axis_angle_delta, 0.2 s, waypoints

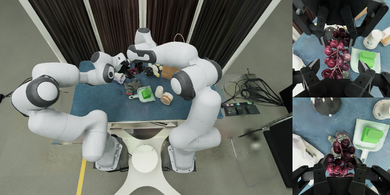R 525 70 204, -8 14 -99, -88 -48 1, 49. L 492 117 207, 29 -52 -80, -87 -49 0, 79. Camera -196 -7 1159, 46 1 -89, 3 -100 1

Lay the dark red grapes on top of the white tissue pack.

right gripper: 0.9
left position: 0.6 0.1 -0.8; rotation: 0.57 -0.82 0.00 1.2
